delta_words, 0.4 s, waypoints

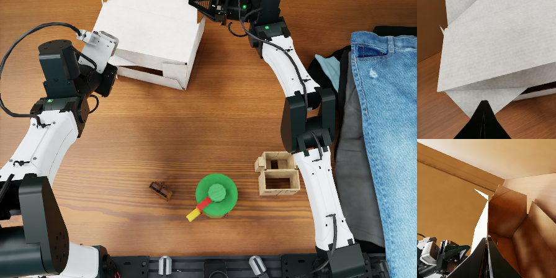R -21 704 592, -98 2 18, 9 93 35, 2. L -221 712 436, 17 56 81, 90 24 -36, 0. Camera 866, 2 95 32, 100 -2 0

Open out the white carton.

R left 2 down 2 near 2 ccw 1 close 2 L left 17 down 34 away 7 tipaway 2 ccw 3 tipright 7
